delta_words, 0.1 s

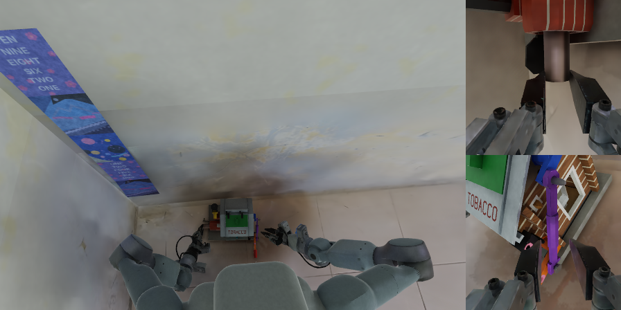R 140 1443 260, -69 62 37, 69 42 59, 27. L -165 1532 296, 23 48 85, 1 87 -50, 20. Camera 1572, -1 91 41, 100 1 0

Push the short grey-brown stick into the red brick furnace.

R right 0 open 1 L right 6 down 1 tipaway 0 close 20
